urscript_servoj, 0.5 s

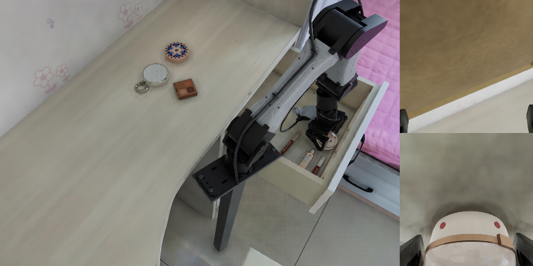R joints -84 143 66 -12 21 -96, -26 -665 55, -35 -5 -93, 19 -98 -1, 75. L joints -23 53 66 -48 -20 -12, 278 250 545, 85 0 -53, -1 -100 -1, 98. Camera -240 -36 946, 44 -30 -85, -56 -83 0
servoj([-1.4744, 2.4885, 1.1571, -0.2149, 0.3636, -1.6708]) # right
rq_move(60) # right
servoj([-0.4084, 0.9278, 1.1598, -0.8306, -0.3440, -0.2115]) # left
rq_move(0) # left

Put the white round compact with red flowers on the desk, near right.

servoj([-1.4746, 2.4885, 1.1581, -0.2137, 0.3636, -1.6737]) # right
rq_move(209) # right
